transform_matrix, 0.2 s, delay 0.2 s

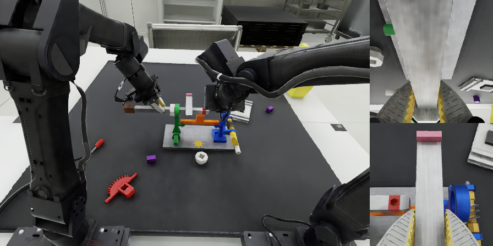R 332 -65 186, 72 0 -70, 1 -100 1, 20. L 361 110 138, 0 -54 -84, 100 1 0, 16. Camera -155 38 522, 76 -1 -65, 2 -100 4
right matrix: 0.698 0.007 0.716 0.332 0.009 -1.000 0.000 -0.065 0.716 0.007 -0.698 0.186; gripper: 0.020
left matrix: -0.007 1.000 0.004 0.361 0.844 0.008 -0.536 0.110 -0.536 0.000 -0.844 0.138; gripper: 0.016

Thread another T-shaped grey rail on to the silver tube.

right matrix: 0.699 0.004 0.715 0.333 0.009 -1.000 -0.003 -0.065 0.715 0.008 -0.699 0.183; gripper: 0.000
left matrix: -0.008 1.000 0.005 0.361 0.845 0.009 -0.535 0.110 -0.535 0.000 -0.845 0.138; gripper: 0.000
